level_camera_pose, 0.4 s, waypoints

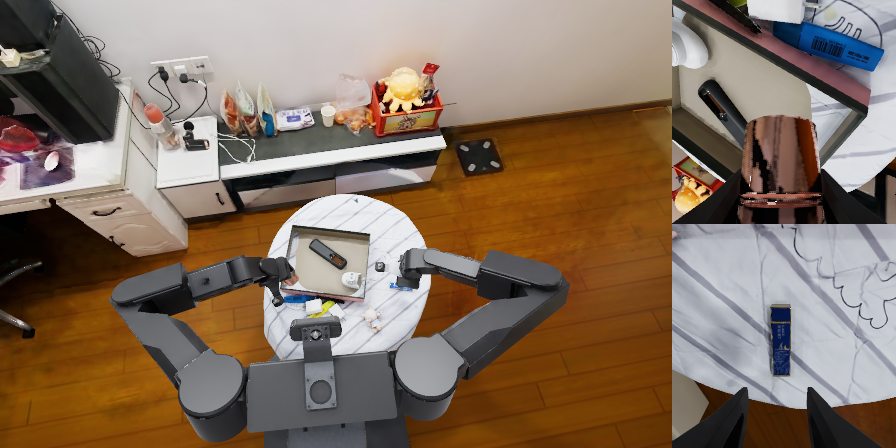R 213 1136 341, -1 100 0, 15 0 99, 37. L -172 1102 352, 39 89 23, -87 44 -22, 46. Camera 1238, -1 90 43, 100 1 0
R553784335499600500515500599037 L457776338539589523413544478046

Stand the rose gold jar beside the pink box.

R553784335499600500515500599038 L449777347536590526407531519001
